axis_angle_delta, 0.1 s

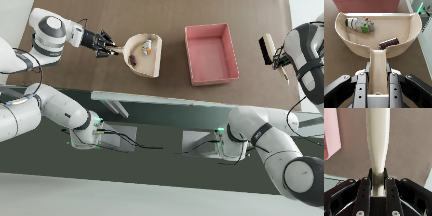R 266 -520 190, 0 0 -100, 19 -98 0, 21. L 319 233 135, 0 -82 -58, -100 0 1, 29. Camera -163 -24 926, 25 1 -97, 8 -100 1

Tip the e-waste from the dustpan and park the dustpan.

right position: 0.0 0.0 0.0; gripper: 0.0
left position: 0.0 -4.9 3.7; rotation: 0.43 -0.15 0.89 3.9; gripper: 0.0
